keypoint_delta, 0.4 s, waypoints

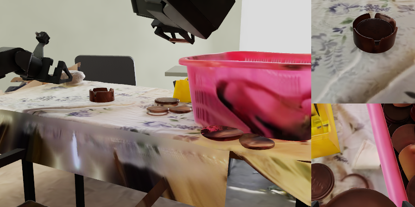R 79 29 1029, 46 71 53, 75 0 -66, 63. L -301 143 1046, 45 40 80, 87 1 -49, 100. Camera 250, 0 21 98, 100 0 0

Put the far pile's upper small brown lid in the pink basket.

R564481466522501477463501535 L500500500496500502504500498
